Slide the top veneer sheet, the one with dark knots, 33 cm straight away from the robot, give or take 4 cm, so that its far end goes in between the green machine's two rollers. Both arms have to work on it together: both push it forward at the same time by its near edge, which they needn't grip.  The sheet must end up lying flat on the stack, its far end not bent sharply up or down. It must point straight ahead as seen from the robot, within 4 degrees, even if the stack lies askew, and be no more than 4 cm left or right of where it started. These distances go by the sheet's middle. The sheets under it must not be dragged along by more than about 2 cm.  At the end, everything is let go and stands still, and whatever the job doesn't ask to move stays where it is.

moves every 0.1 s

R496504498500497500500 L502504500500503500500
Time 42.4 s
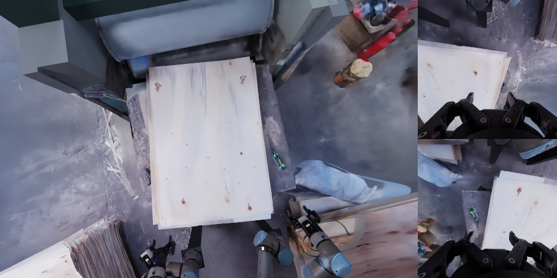C584 R623744178488588547403500475087 L433749132488589543403499476088

R493509496501495501500 L504508500501507499500
R489513493501492501500 L507512500501510499500
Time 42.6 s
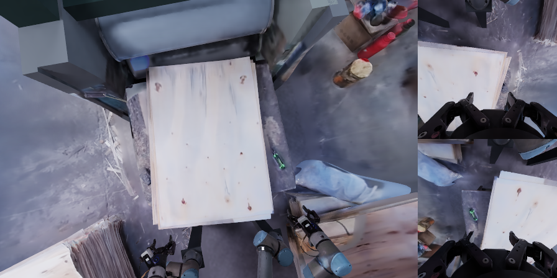C584 R622745178487587547404500473087 L434750133489589544402499478088

R488516492501491501500 L508515500502512499500
R488516492501491501500 L508515500502512499500
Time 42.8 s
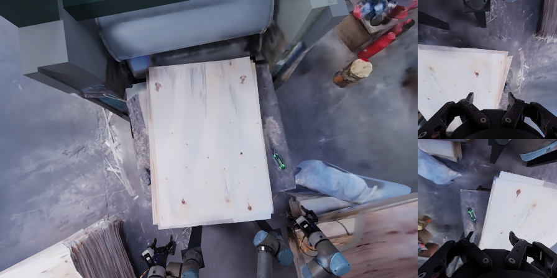C584 R621747177484587547405499470087 L435751133492589545401500483088

R487517491501490501500 L508516500502513499500
R487517491501490501500 L508516500502513499500
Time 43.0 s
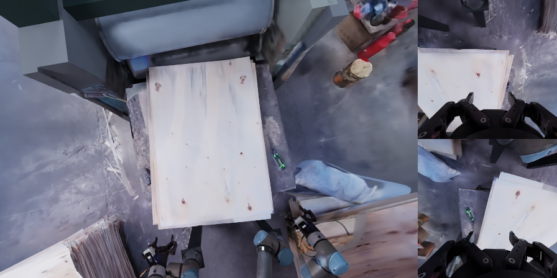C584 R619749176482587546406499466087 L436753133495589546401500488088

R486518491501489501500 L508516500502513499500
R486518491501489501500 L508516500502514499500
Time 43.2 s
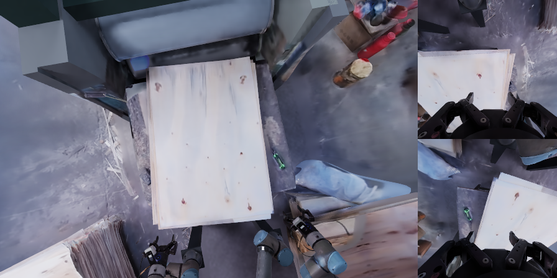C584 R617751175480587546408499462087 L437755133498588547400501494088

R487517491501490501500 L508515500502513499500
R487517491502490501500 L508516499502513499500
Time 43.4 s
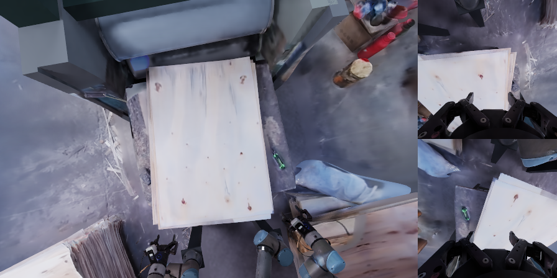C584 R616753174478586545409499458087 L438757133501588547400501499088

R486517491502490501500 L508516499502513499500
R486517491502490501500 L508516499502513499500
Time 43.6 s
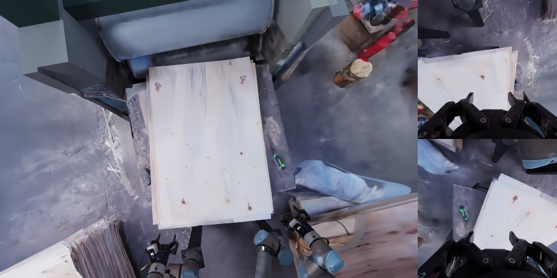C584 R614755173475586545411499454087 L439759133504588548400501505088

R486518491501489501500 L509517500502514499500
R487517492501490501500 L508515500502513499500
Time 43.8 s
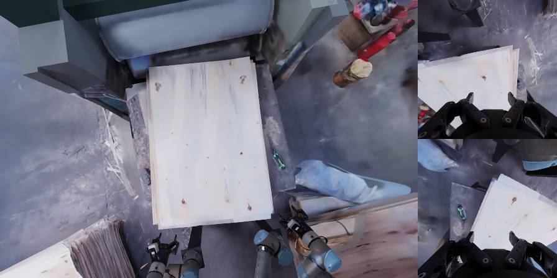C584 R613757172473586544413499450087 L440761133507587548401502511088

R487517492501490501500 L508516500502513499500
R487517492501490501500 L508517500502513499500
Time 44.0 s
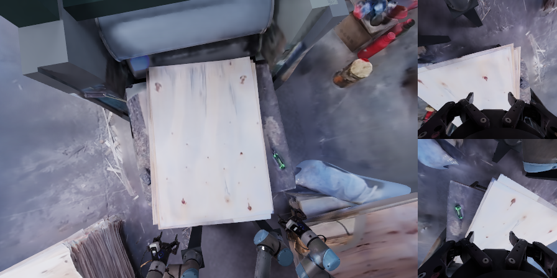C584 R611759171471585543416498446087 L441763133510587549401502516088

R487518491501490501500 L508517500502513499500
R486518491501489502500 L508518500502514499500
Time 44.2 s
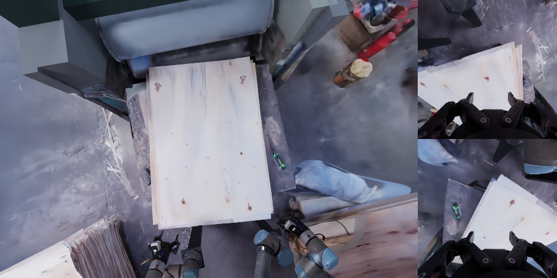C584 R609761170469585542418498443087 L442765133513586549402502521088

R488517492501490502500 L508516500501513499500
R487517492501490502500 L508516500501513499500
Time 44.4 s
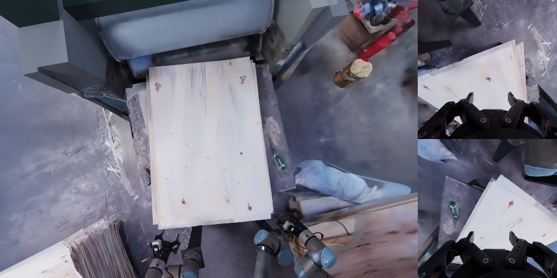C584 R608763169466585541421498439087 L443767133516586549404502527088

R487517492502490501500 L508516500501513499500
R487518491502489501500 L508517500502513499500
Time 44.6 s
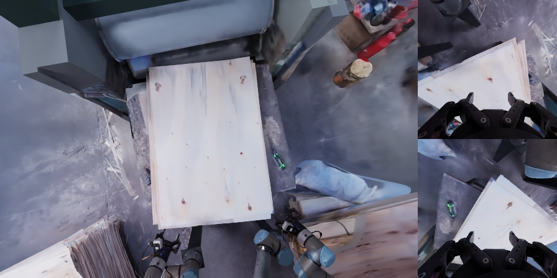C584 R606765168464584540423498436087 L444769133519586548405503532088

R487518491502489501500 L508517500502514499500
R488516492501490501500 L507516499502513499500
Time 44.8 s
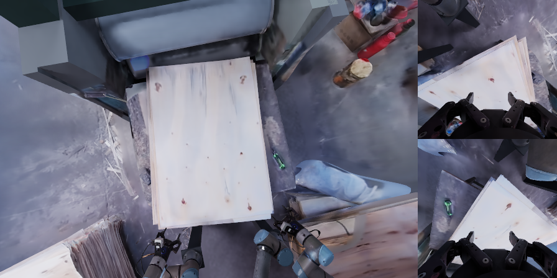C584 R605767166462584539427498432087 L445771133522585547407503537088

R488517492501490501500 L507516499502513499500
R488517492501490501500 L507517499502513499500
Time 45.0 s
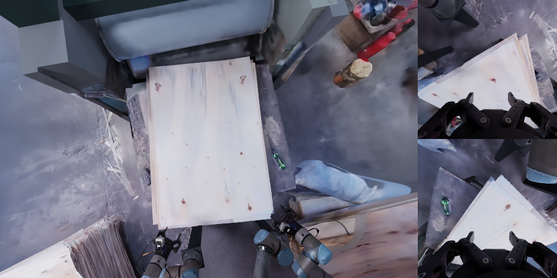C584 R604769165460583538429498429087 L446773132525585547410503543088

R487518491501489501500 L508517500502513499500
R486518491501489501500 L508518500502514499500
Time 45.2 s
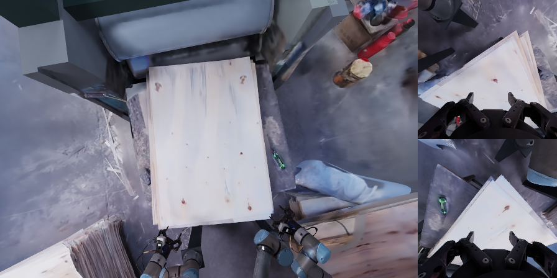C584 R602772164458583536433498426087 L446775132528584546412503548088

R488516492501490501500 L507516500502512499500
R488516492501490501500 L507516500502513499500
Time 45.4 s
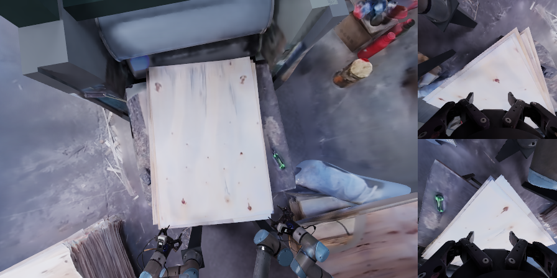C584 R601774163456583535436498423087 L447777132530584545415503552088

R488517492502490501500 L507516499502513499500
R487518492502489501500 L508517499502514499500
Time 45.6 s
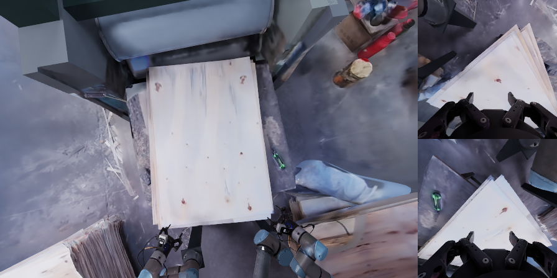C584 R599776162454582533439498421087 L448779132533583544418503557088

R486519491502489501500 L508518499502514499500
R488516492501490501500 L507516500501512499500
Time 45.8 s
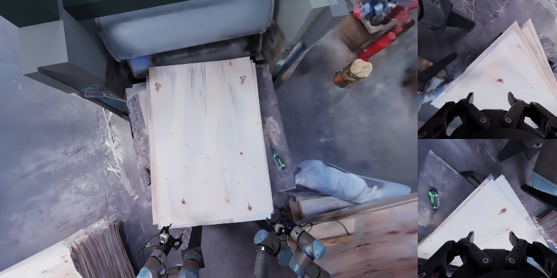C584 R598778161453582532443499418087 L449781132536583543421502562088

R488517492501490501500 L507516500501513499500
R488517492501490502500 L507516500501513499500
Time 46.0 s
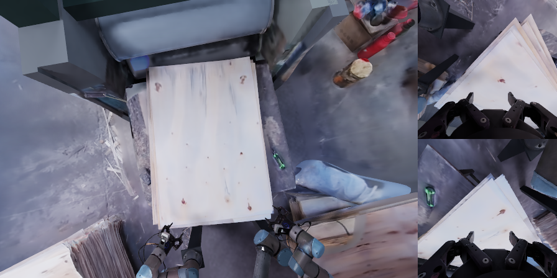C584 R596780160451582530446499416087 L450783132538583541425502566088

R488518492501489502500 L507517499502514499500
R487519492501489502500 L507518499502514499500
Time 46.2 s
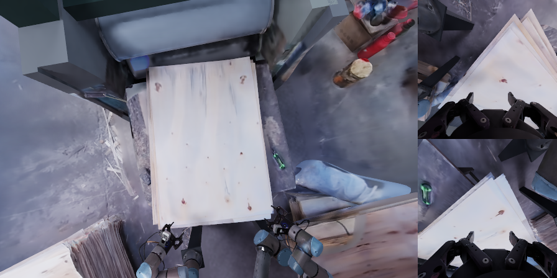C584 R595782159449581528450499413087 L451785132541582539429502570088

R489517493501490501500 L506515499502512499500
R489517493501490501500 L506516499502513499500
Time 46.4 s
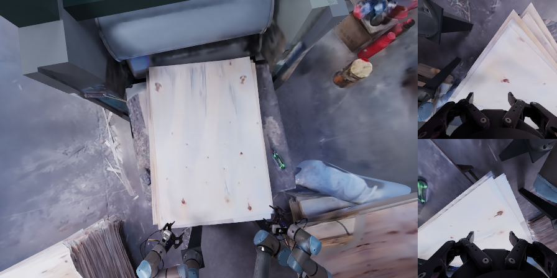C584 R594784158447581526454499411087 L452787132544582538433502574088

R489518493501490501500 L507516500502513499500
R488518493501489501500 L507517500502514498500
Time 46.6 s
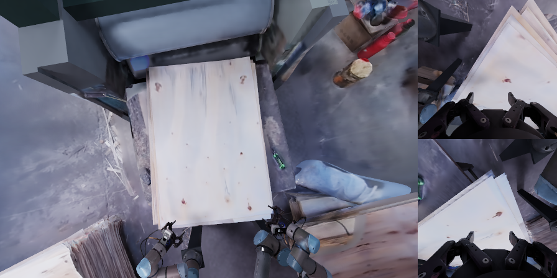C584 R592786158446581525458500409087 L453788132546581536437502577088

R488519492501488501500 L507518499502515498500
R490516493501490501500 L506515499501512499500
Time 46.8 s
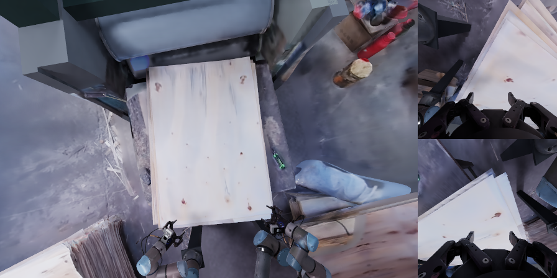C584 R591788157445580522462500407087 L453790132549581534442501581088

R490517493501490501500 L506516499501512499500
R490517493501490502500 L506517499501513499500
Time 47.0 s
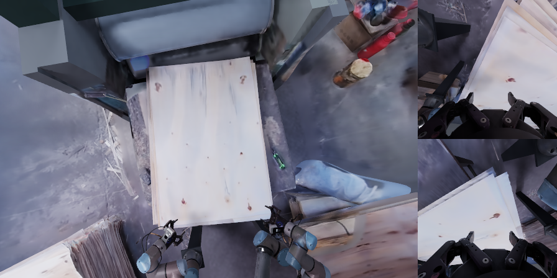C584 R590790156444580520466500406087 L454792132550580532446501584088

R489519493502489502500 L507518499502514499500
R488520493502488502500 L507519499502515499500
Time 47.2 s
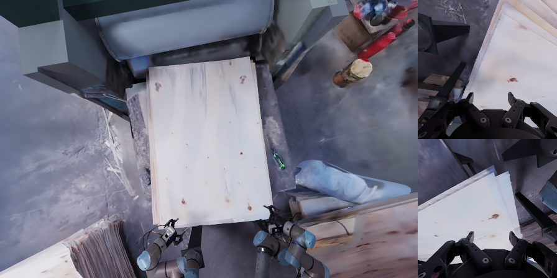C584 R589792155442579518470500405087 L455794132553580529451501587088

R490516494501490501500 L506515499502512499500
R490517494501490501500 L506516499501512499500
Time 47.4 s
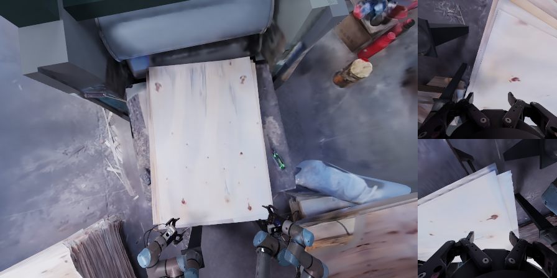C584 R587795154441579516475501403087 L456796132554580527456500590088

R490517494501490501500 L506516499501513499500
R490519493501489501500 L506518499501514498500
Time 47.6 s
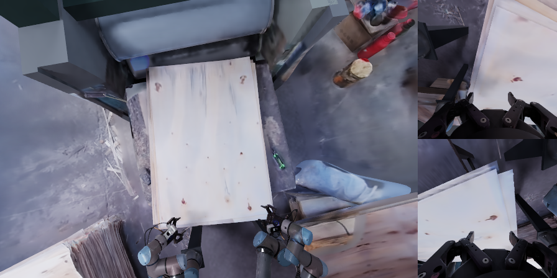C584 R586796153440579514479501402087 L456798132556579524460500592088

R490520492501488501500 L506519499502515498500
R492516494501490501500 L505514500502512499500
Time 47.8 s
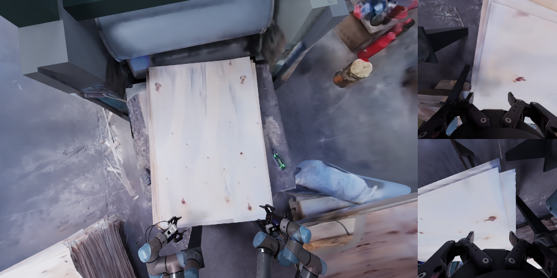C584 R585799152439578512483502401087 L457801132558579521466500594088

R492517494501490501500 L505515500502512499500
R492517494501490501500 L505515500502513499500
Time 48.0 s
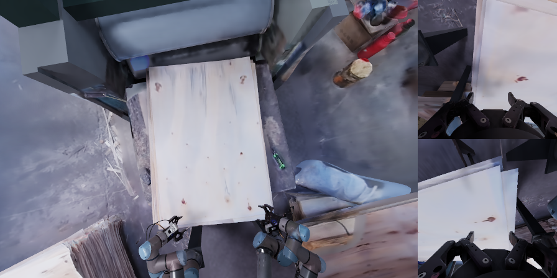C584 R584801152438578509488502401087 L458803132559578519471499596088

R491519494501489501500 L505516500502514499500
R491519493501489501500 L506517499502515499500
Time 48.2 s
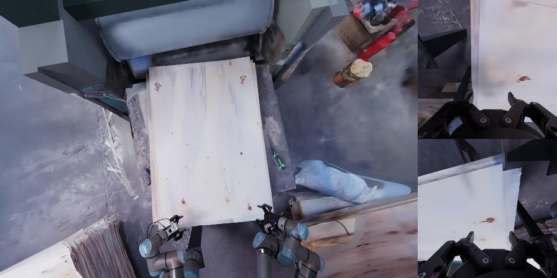C584 R583803151437578507492502400087 L458805132561578516476498597088

R493516495501491501500 L505514500502512499500
R493516495501491501500 L504513500502512499500
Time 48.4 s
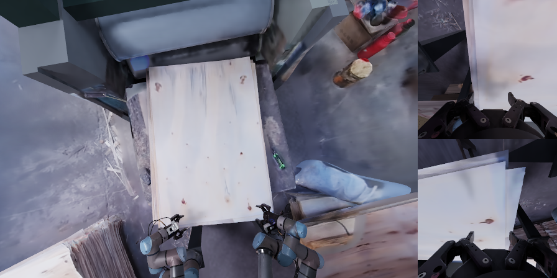C584 R582805150437577505496503400087 L459807131562578513482498598088

R494515496501491501500 L504513500501511499500
R495515496501491501500 L504513500501511499500
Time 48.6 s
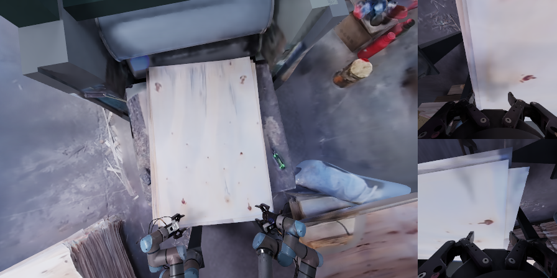C584 R581807150436577503500503400087 L459808131562577511486497599088

R495514496501491501500 L503512500501511499500
R495514496501492501500 L503512500501510499500
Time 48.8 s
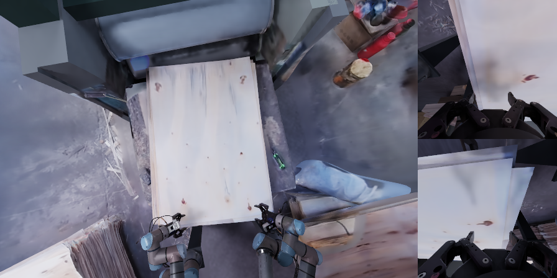C584 R581808149436577501504504400087 L460810131563577508491497600088

R496513497501493501500 L503511500501509499500
R496511497501494501500 L502509500501508499500
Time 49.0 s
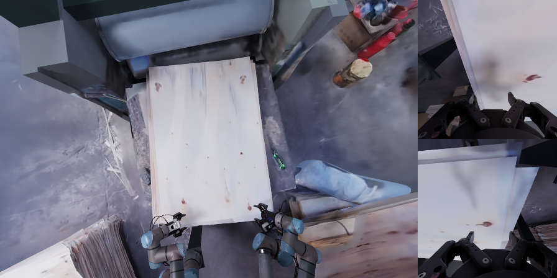C584 R580810149436577499507504400087 L460811131564577506495496600088

R498510498501496500500 L502508500501506499500
R498509499 L501508500501504500500
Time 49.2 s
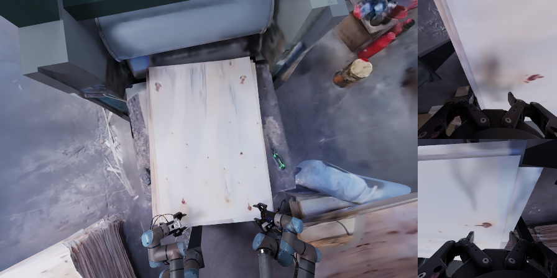C584 R580811149436576498508505400087 L460812131564577505498496600088

R499509499 L501508501
R499508499 L501507501
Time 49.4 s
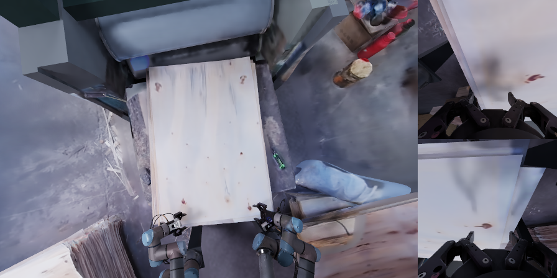C584 R580812149436577498509505401087 L460813131564577504499496600088

R500508499 L500507500
R500507500 L500507500
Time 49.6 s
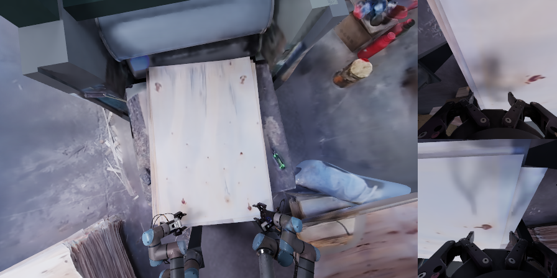C584 R580813149436577498509505401087 L460814131564577504499496600088

R500506500 L500507500
R500506500 L500506500
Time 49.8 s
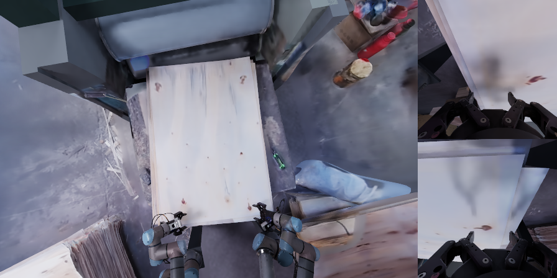C584 R580814149436577498509505401087 L460814131564577504499495600088

R500505500 L500506500
R500505500 L500505500
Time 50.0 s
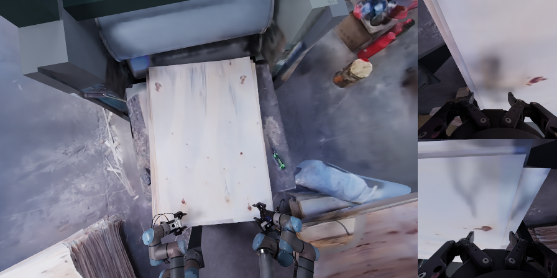C584 R580814149436577498509505401087 L460815131564577504499495600088

R500504500 L500504500
R500504500 L500504500
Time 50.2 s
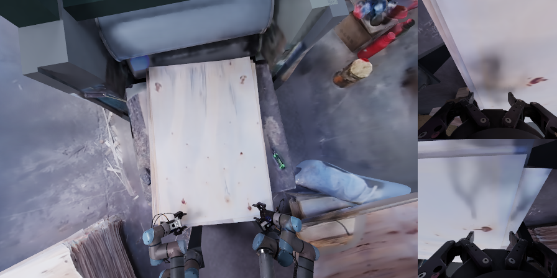C584 R580815149436577498509505401087 L460816131564577504499495600088

R500504499 L500504500
R500505499 L500505500
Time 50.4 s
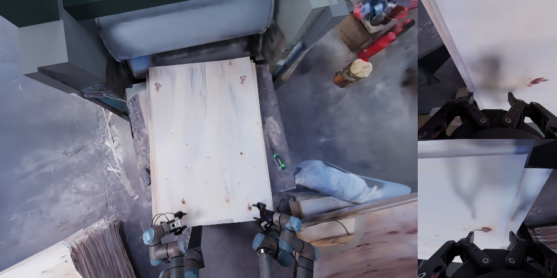C584 R580815149436577498509505401087 L460816131564577504499495600088

R500505499 L500505500
R500505500 L500505499
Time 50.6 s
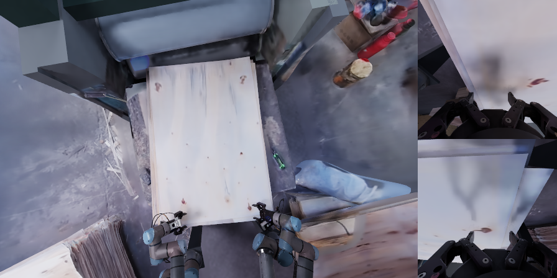C584 R580816148436577498509505401087 L460817131564577504499495600088

R500505500 L500505499
R500505500 L500505499
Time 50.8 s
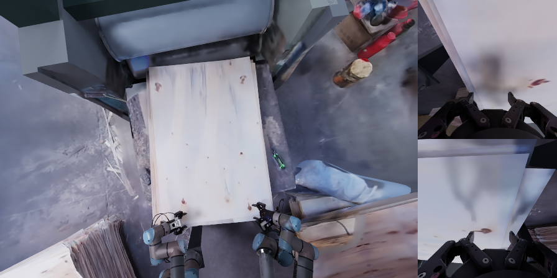C584 R580816149436577498509505401087 L460817131564577504499495600088

R500504500 L500504500
R500502500 L500503500
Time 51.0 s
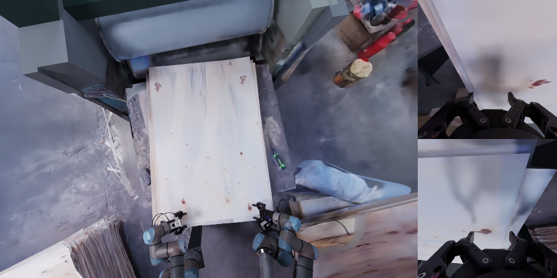C584 R580817149436577498509505401087 L460817131564577504499495600088

hold
hold
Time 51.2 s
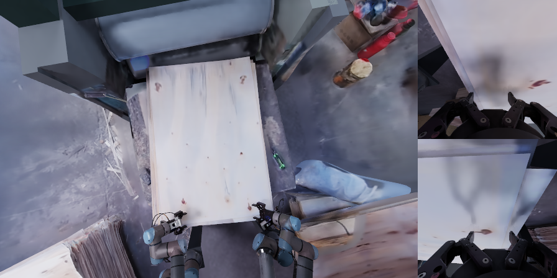C584 R580817148436577498509505401087 L460818131564577504499495600088

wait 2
R500502499 L500502499
R500503499 L500502499
R500504499 L500503499
R500504499 L500504499
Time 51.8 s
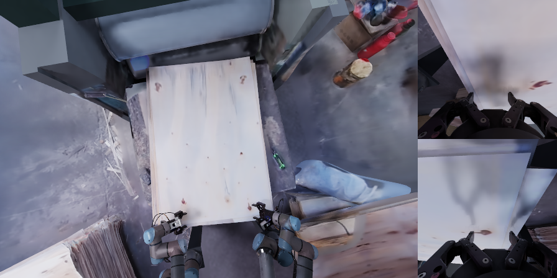C584 R580817148436577498509505401087 L460818131564577504499495600088

R500504499 L500504499
R500504499 L500504499
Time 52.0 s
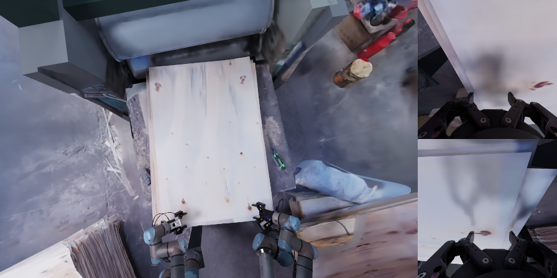C584 R580818148436577498509505401087 L460819131564577504499495600088

R500504499 L500504499
R501504500 L500504499
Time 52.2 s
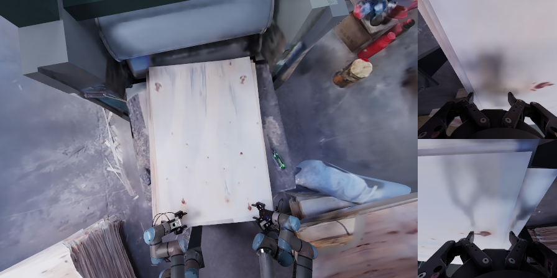C584 R580818148436577498509505401087 L460819131564577504499495600088

R501504500 L500504499
R501503500 L500503499
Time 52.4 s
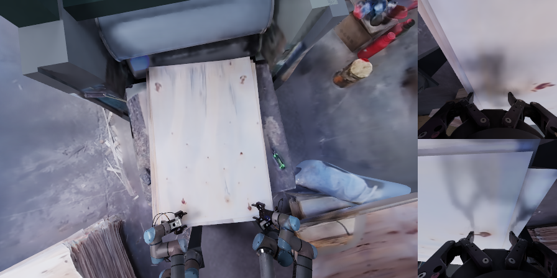C584 R580819148436577498509505401087 L460820131564577504499495600088

R501503500 L500503499
R500503500 L500503499
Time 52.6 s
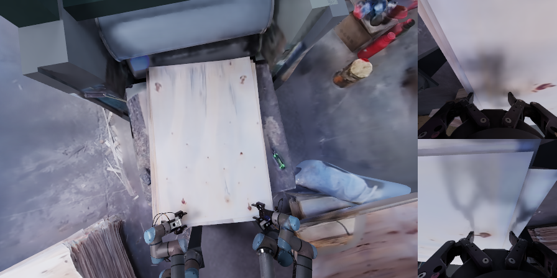C584 R580819148436577498509505401087 L460820131564577504499495600088

R500503500 L500503500
R500503500 L500503500
